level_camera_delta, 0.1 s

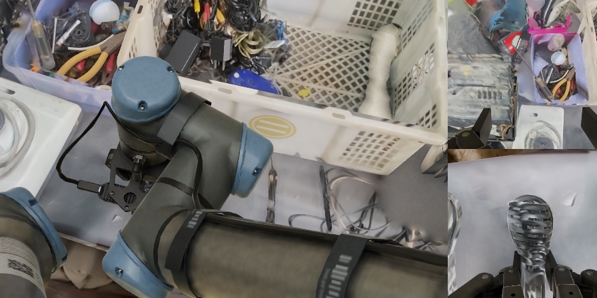R -32 767 293, 0 100 0, -98 0 22, 25. L -307 362 450, 10 87 48, 98 -1 -19, 88. Camera 797, 10 90 43, 99 -12 0

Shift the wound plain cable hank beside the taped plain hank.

R499512500500502500480
